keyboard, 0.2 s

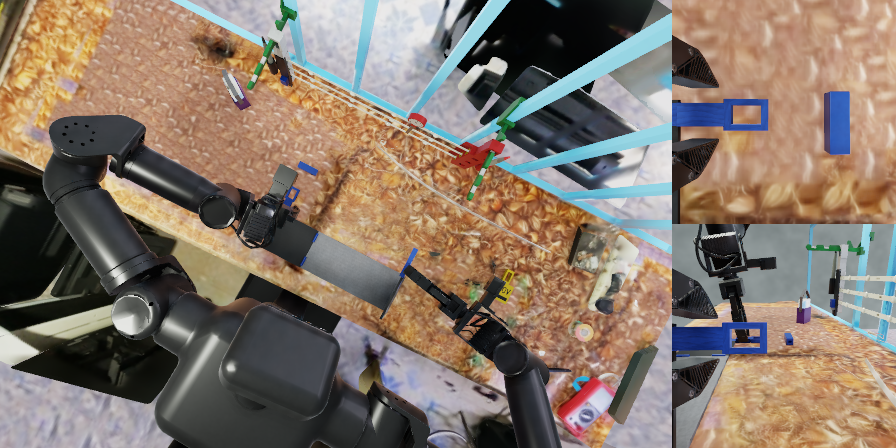R 199 869 -142, -75 28 60, 25 96 -13, 36. L -148 979 37, 8 98 16, 89 0 -46, 47. Camera 996, 0 100 -2, 100 0 0

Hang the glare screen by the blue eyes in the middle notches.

R> x1 L> s1 x4
